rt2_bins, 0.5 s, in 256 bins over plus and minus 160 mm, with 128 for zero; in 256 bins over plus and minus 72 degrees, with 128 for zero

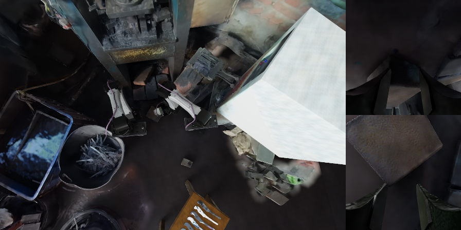R 178 23 102, -1 68 -74, 93 28 25, 46. L 176 217 77, 28 -7 -96, 96 10 28, 44. Camera -92 -2 1323, 18 -6 -98, -10 -99 4

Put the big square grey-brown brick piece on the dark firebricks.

0 130 131 120 127 130 128 124 133 120 106 130 127 121 123
